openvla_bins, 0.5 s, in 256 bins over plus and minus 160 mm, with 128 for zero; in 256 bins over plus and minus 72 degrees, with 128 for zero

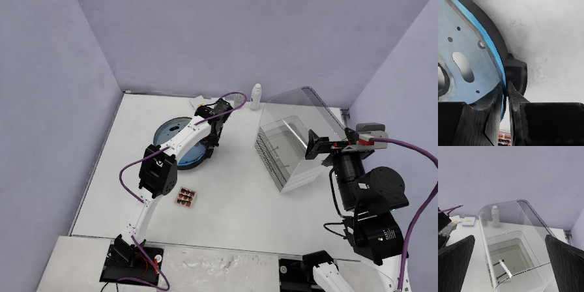R 274 -35 598, -4 -90 43, 100 -5 -2, 86. L -47 -2 1029, -7 19 98, 95 30 1, 6. Camera 943, 1 -52 -86

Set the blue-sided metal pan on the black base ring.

128 128 128 128 128 128 255 128 129 128 127 128 129 0
